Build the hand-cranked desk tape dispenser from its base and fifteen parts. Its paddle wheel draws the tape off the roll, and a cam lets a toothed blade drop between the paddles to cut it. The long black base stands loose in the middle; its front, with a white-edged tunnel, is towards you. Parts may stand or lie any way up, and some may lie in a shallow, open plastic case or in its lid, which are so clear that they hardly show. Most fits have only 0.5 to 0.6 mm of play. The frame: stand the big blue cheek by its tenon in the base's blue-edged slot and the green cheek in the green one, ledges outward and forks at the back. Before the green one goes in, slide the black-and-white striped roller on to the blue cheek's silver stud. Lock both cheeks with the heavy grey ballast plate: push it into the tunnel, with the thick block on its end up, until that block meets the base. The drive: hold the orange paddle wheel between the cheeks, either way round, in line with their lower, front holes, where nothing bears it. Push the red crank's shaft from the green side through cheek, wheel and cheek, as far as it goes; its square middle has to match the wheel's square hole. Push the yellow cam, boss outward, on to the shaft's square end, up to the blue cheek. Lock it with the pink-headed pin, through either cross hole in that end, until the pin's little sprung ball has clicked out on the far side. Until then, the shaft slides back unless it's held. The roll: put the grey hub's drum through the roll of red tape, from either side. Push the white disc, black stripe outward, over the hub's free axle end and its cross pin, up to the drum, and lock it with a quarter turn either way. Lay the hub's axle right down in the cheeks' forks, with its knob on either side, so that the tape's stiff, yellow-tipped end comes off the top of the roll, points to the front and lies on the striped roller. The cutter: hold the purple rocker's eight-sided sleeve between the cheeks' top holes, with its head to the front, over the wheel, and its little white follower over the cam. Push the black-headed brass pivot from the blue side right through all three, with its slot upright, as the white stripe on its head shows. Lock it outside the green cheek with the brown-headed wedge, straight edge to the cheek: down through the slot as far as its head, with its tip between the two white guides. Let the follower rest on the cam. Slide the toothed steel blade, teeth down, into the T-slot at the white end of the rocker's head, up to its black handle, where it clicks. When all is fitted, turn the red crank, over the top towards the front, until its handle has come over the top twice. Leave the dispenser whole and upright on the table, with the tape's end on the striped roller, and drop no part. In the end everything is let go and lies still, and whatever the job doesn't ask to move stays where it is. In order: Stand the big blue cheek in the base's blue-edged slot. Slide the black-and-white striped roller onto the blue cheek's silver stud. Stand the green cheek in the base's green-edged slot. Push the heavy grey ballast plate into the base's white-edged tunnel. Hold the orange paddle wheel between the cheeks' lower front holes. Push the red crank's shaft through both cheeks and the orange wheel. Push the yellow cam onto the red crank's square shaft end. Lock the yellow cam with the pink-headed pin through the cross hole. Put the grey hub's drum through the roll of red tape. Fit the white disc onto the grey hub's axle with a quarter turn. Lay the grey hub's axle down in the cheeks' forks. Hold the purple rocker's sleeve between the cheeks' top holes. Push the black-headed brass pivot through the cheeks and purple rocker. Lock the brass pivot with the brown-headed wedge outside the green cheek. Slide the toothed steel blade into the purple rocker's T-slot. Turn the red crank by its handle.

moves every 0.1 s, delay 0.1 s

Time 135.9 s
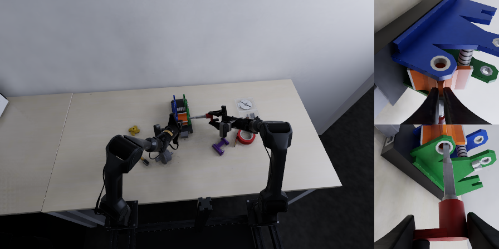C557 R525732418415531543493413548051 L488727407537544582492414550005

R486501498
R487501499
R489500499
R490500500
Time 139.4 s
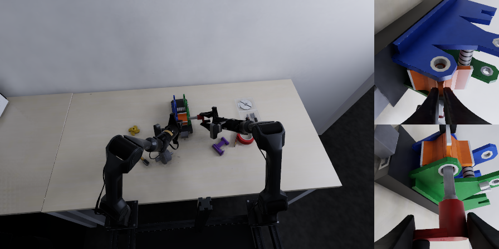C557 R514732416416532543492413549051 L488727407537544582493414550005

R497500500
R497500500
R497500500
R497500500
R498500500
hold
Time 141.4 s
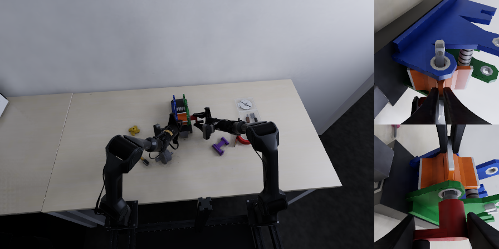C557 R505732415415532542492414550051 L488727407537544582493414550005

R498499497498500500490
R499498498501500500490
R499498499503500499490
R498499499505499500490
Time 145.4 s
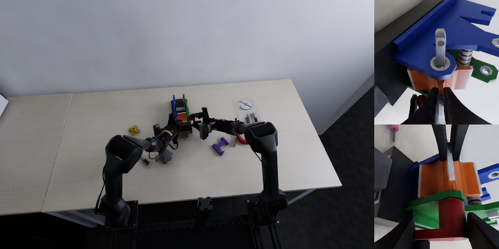C557 R502732415417534544491414550051 L487727407537543582491414550005

R502501501506500502490
R501501500503500501490
R501501499500500501490
R500500500499500500490
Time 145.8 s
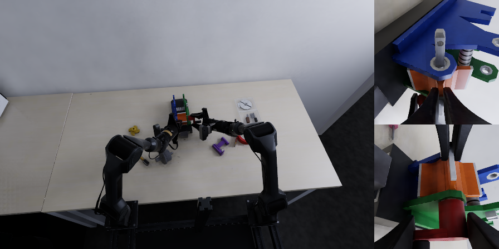C557 R502732415417532545492412547051 L487727407537543582492413549005

R499499500498500500490
hold
hold
hold
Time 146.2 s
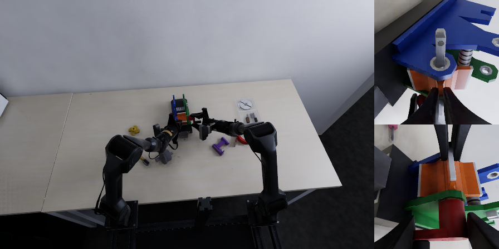C557 R502732415417533545492413549051 L487727407537543582492413549005

hold
hold
L500501500500500500514
L501501499500500500507
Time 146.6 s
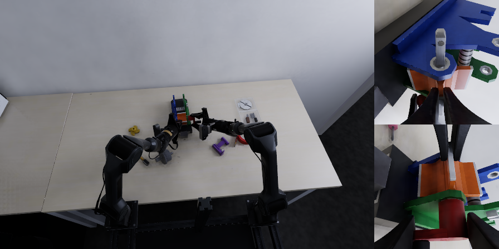C557 R502732415417533545492413549051 L487727407537543582492413549007

hold
L500503498
L499504498
L499504498
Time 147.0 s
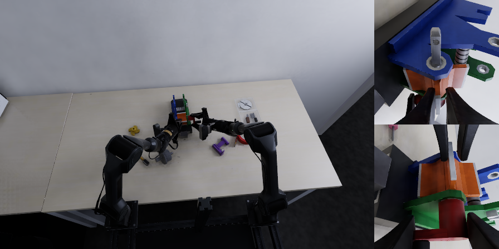C557 R502732415417533545492413549051 L487726407537542583492413548012

L500504498
L500504499
L499504499
L500503498
L500503499
L500503499
L499503499
L499502499
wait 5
L496496493500500500535
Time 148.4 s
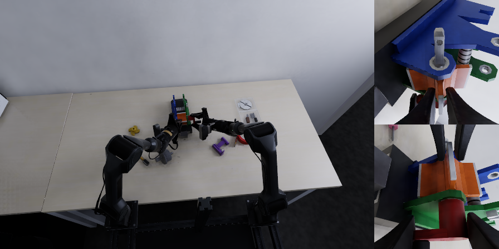C557 R502732415417533545492413549051 L487727407537543582492413549012

L493491485500500500535
L484485479503499503522
L478479478505498507500
L467480490511495517500
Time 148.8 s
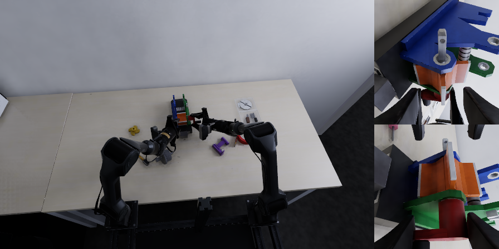C557 R502732415417533545492413549051 L483724401535544583495413549046

L460480504515492525500
L455485514515490534500
L452488518514488538500
L451493516509487541500
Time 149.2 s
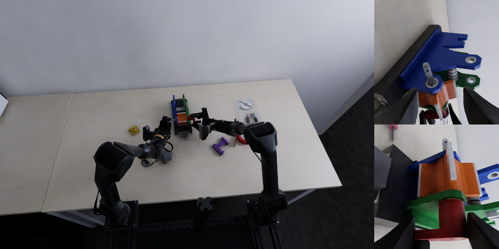C557 R502732415417533545492413549051 L471721401518542589516409539046

L451495516505487543500
L451502511499487544500
L450507506493487545500
L449512499487487545500
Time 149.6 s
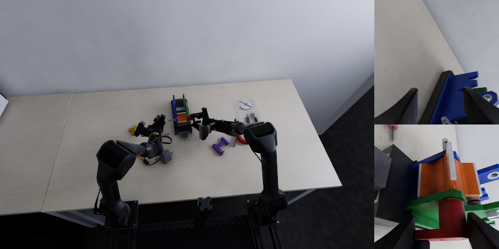C557 R502732415417533545492413549051 L454721405483541590555428543046

L449516494482487545500
L449522489476489542500
L448526486472489540500
L453528491474491531500
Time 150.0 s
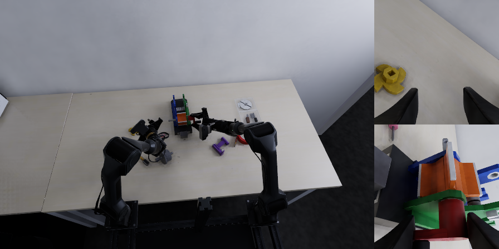C557 R502732415417533545492413549051 L439728401454547575573472562046

L455528496478493524500
L466524505487495514500
L475520511494497508500
L486511511499498503500
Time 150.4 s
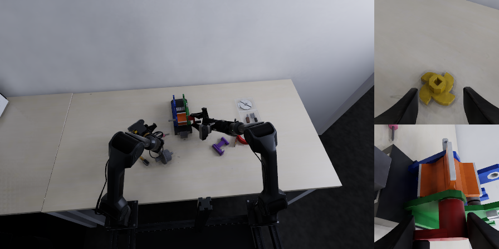C557 R502732415417533545492413549051 L428737400441551563573499569046

L493503508
L497498506
L499497505
L499497504
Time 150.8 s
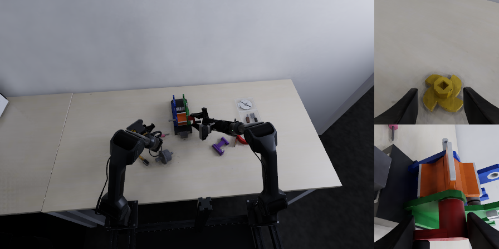C557 R502732415417533545492413549051 L425739401440551561572502569046

L499498504
L499498503
L499499502
hold
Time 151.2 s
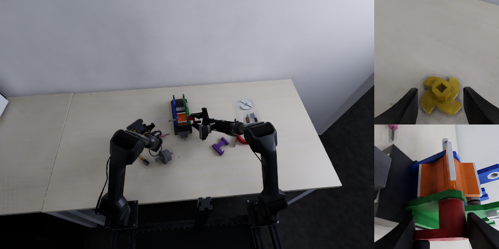C557 R502732415417533545492413549051 L425739402440550562572501569046

hold
hold
hold
L496504504
L494507508500501500500
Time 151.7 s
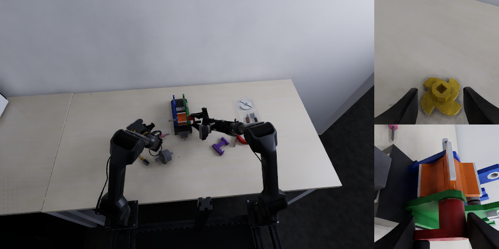C557 R502732415417533545492413549051 L425739403439550562572501569046

L495507508
L496508507
L497509506
L497509506
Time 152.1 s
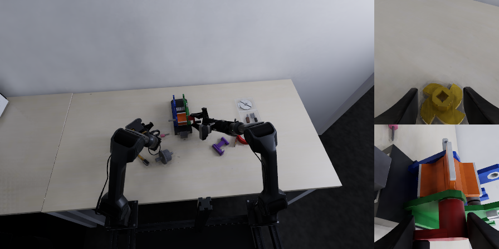C557 R502732415417533545492413549051 L422741405439549562572501569046

L498509506
L498508505
L498508505
L498508504
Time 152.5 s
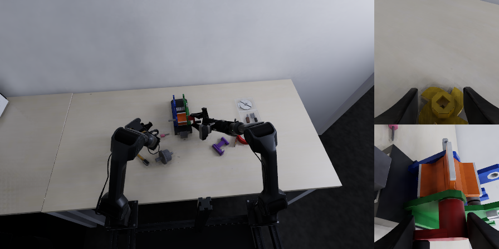C557 R502732415417533545492413549051 L421743407439549562572501569046

L500506503
L501505501
L502503501
L502503500
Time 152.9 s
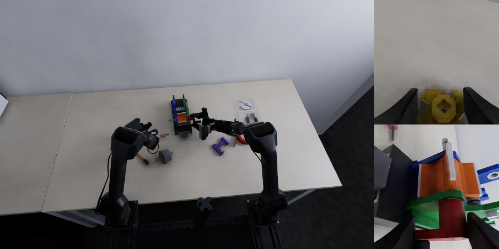C557 R502732415417533545492413549051 L420744407439549563572501569046

L502503500
L503503500
L502502500
hold
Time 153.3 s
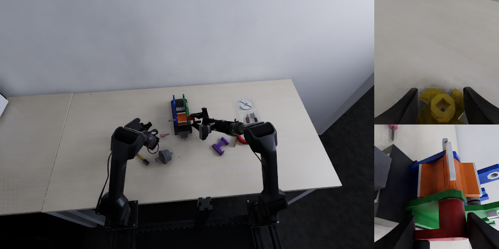C557 R502732415417533545492413549051 L420744407440550563572501569046

hold
hold
hold
L500500500500500500460
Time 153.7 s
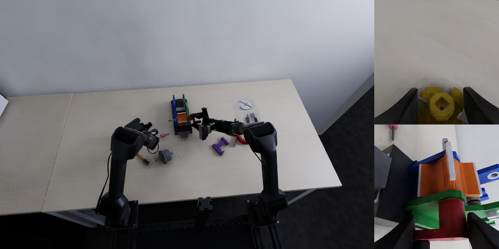C557 R502732415417533545492413549051 L420745407440550563572501569046

L500500500500500500460
L500500500500500500468
L500500500500500500478
L500500500500500500478
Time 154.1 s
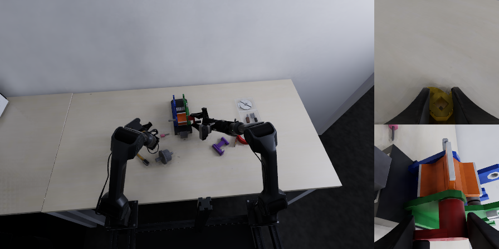C557 R502732415417533545492413549051 L420745407440550563573501569023

L500500500500500500478
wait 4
L500490500
L499481499
L503471495501500494490
L506467491503500487490
L515481490504499473490
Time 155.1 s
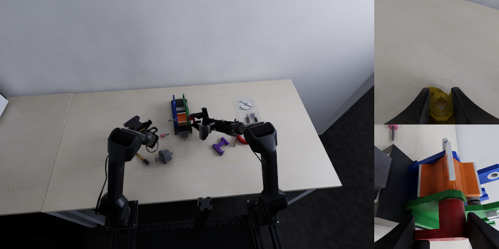C557 R502732415417533545492413549051 L422737408444552564573495568023

L522496492504499462490
L531508495502497452490
L536512498500496448490
L542508501497496447490
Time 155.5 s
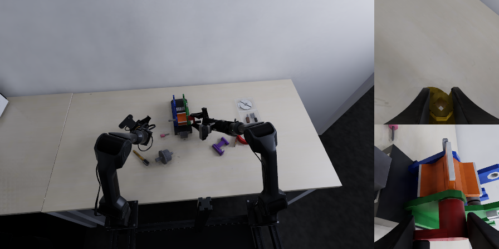C557 R502732415417533545492413549051 L430737407470569565560460570023

L545504502496496447490
L547496505493496448490
L548489505490494447490
L545484502484494451490
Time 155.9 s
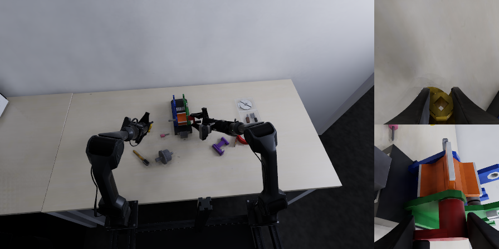C557 R502732415417533545492413549051 L444738408511579561524439575023

L542482498477495454490
L533488494472494465490
L526493491469494474490
L522497495473493485490
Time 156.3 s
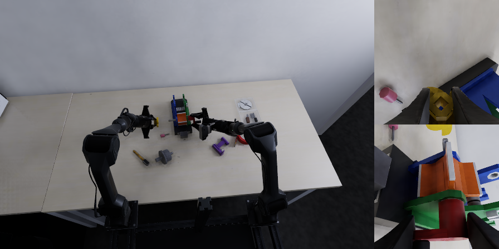C557 R502732415417533545492413549051 L455732409542580543494456589023

L522500499478494492490
L525501501486496497490
L530501502492498499490
L523501499496500499490
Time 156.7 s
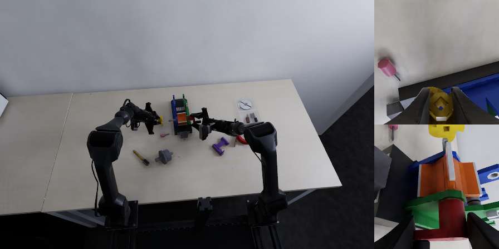C557 R502732415417533545492413549051 L460732410544584532485472595023

L514500498
L506500498
L503500499
L503500499
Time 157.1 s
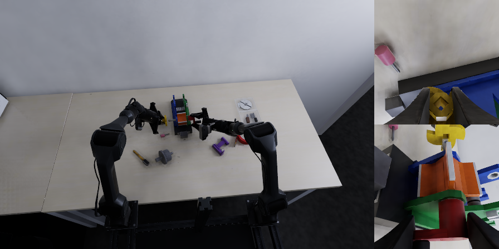C557 R502732415417533545492413549051 L464732410544584530485474595023

L502500499
L502500499
hold
hold
hold
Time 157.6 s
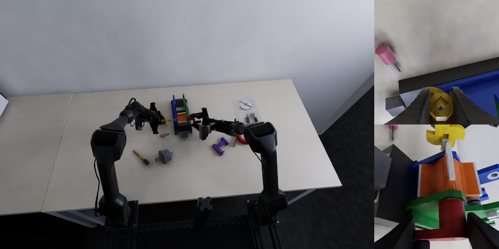C557 R502732415417533545492413549051 L464732410545584530485474596023

L501501499
L501502498500500498490
L502502499
L503502499
L504502498
L504502498
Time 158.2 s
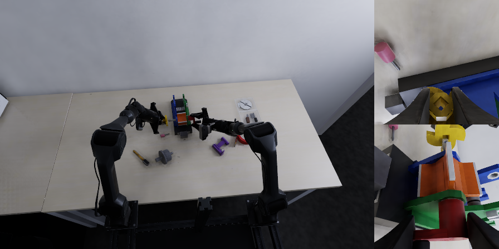C557 R502732415417533545492413549051 L465732410546584530485475596023

L503501499
L503501499
L502502498
L502501499
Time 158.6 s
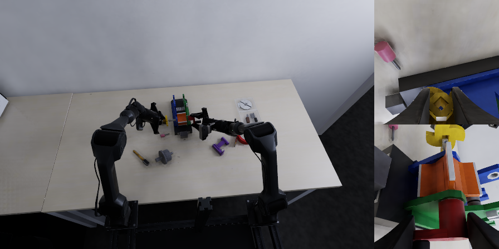C557 R502732415417533545492413549051 L466732410546584529485475596023

L502501499
L502501498
L501501499
hold
hold
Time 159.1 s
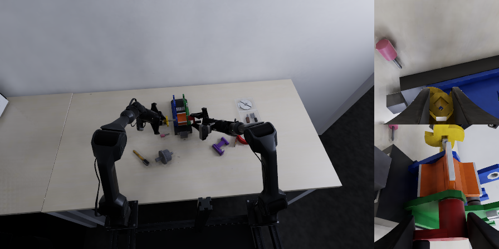C557 R502732415417533545492413549051 L466733409546584529485475596023

hold
L500500500
L501500500501500500490
L502500501
L503500501
L503499502
L503499502
L504499502
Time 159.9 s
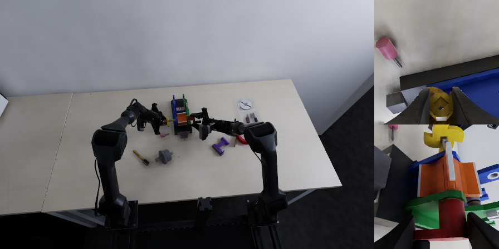C557 R502732415417533545492413549051 L467733410546584529485475596023

L504499502
L504499501
L503499501
L503499501
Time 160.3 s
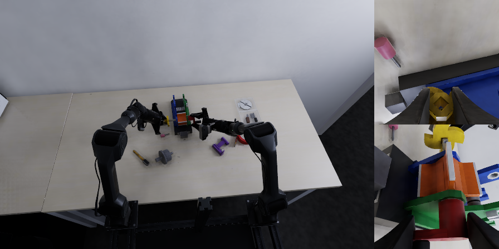C557 R502732415417533545492413549051 L467733410546583530485474595023

L503499501
L503500501
hold
hold
hold
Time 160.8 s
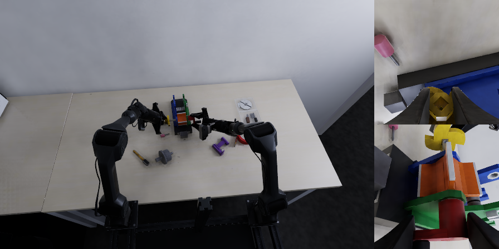C557 R502732415417533545492413549051 L468733410547583530485474595023

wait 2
L502500500
L505500500
L506500500499501500490
L507500500
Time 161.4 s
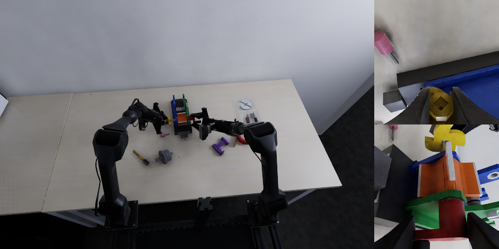C557 R502732415417533545492413549051 L469733410547583530485474595023

L506500501
L503500501
hold
hold
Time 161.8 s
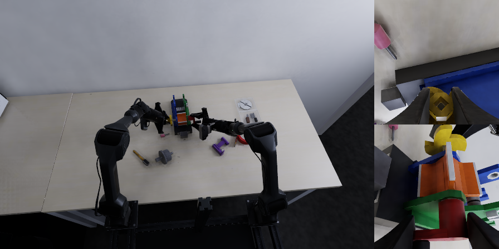C557 R502732415417533545492413549051 L471733411547583529485475596023

hold
L503500501
L507499502
L507500501
L507500501
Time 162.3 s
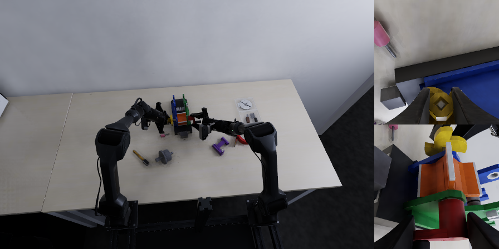C557 R502732415417533545492413549051 L473733411547584529486475596023

L507500501501500500490
L509500501
L508500501
L507500501
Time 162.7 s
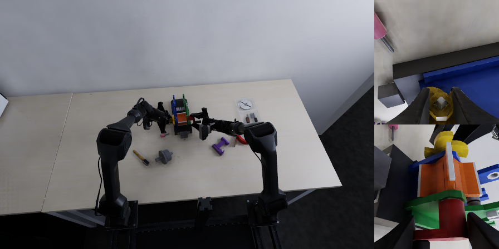C557 R502732415417533545492413549051 L475733411547583529486475596023

L506500500
L505500500
L504500500
L503500500
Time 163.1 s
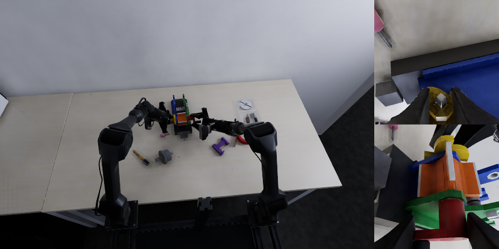C557 R502732415417533545492413549051 L476733412547583529485475596023

L503500500
L503500500
L503500500
L503500500
L503500500
L502500500
L502500500
L502500500
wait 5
L500500500500500500514
L499500500500500500507
L500500499500500500505
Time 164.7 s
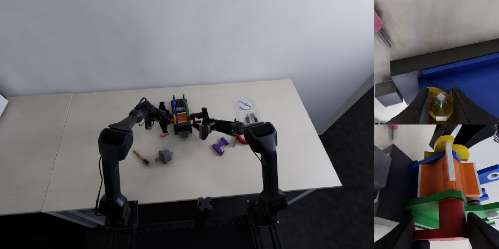C557 R502732415417533545492413549051 L478733411547584529487475596031

L494499501
L494498501
L494498501
L493498501
L494498501
L494498501
L495499500
L496498500
L497498500
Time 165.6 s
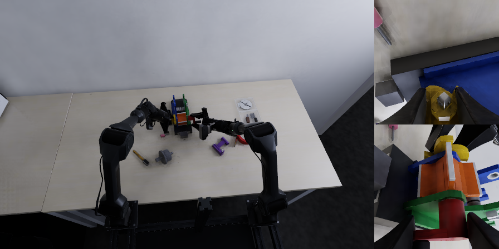C557 R502732415417533545492413549051 L478733411547584529486475596030

L497499500
hold
hold
hold
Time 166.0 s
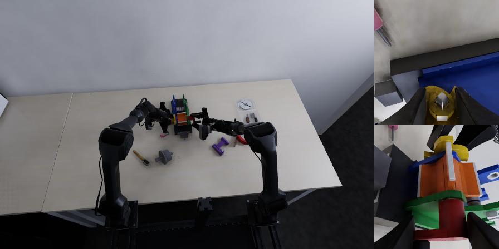C557 R502732415417533545492413549051 L477733412547583529485474596030

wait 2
L495492497500500500508
L491484495500500500508
L484474491502503501505
L479469488503507503500
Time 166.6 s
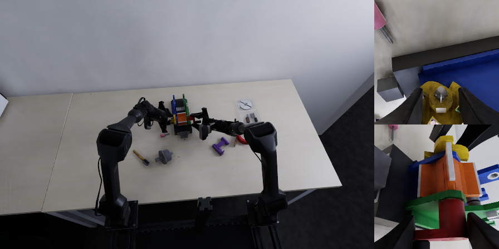C557 R502732415417533545492413549051 L475728411547583530485474595037

L478476486509520508500
L478486486515531513500
L482497487520540517500
L484503488522544518500
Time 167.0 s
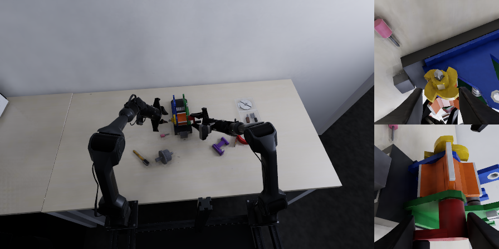C557 R502732415417533545492413549051 L468721407547583529513461591037

L486506490523546517500
L487507491523547517500
L488507492523547516500
L490507492523547516500
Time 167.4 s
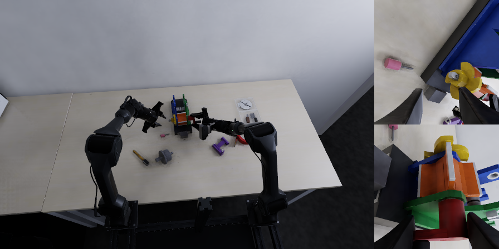C557 R502732415417533545492413549051 L464723404547584526556449565037

L490508492523547515500
L491509492523547515500
L491509492523547514500
L492509492523547514500
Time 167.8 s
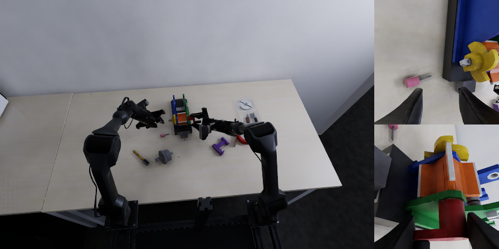C557 R502732415417533545492413549051 L460725401546586523587451507037

L493510492523547513500
L494510492522547512500
L495511493522547512500
L496513493522547511500
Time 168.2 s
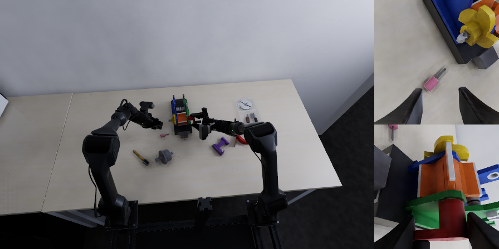C557 R502732415417533545492413549051 L458728399546586521581469451037

L497517492522546511500
L498520492521546510500
L502524495518539508500
L505527499515532507500
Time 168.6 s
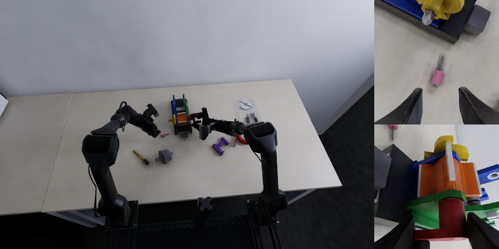C557 R502732415417533545492413549051 L458731396547587517552489415037

L508529502509519504500
L511530504505510502500
L510521502502504501500
L507513501
